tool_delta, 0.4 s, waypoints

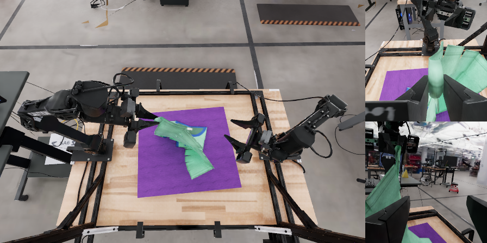R 162 544 223, -89 -14 43, 44 -11 89, 56. L -90 490 231, 91 42 6, 4 5 -100, 12. Camera 928, -1 91 42, 100 1 0

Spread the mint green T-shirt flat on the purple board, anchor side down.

R500500500500500500499 L513487485510499501488
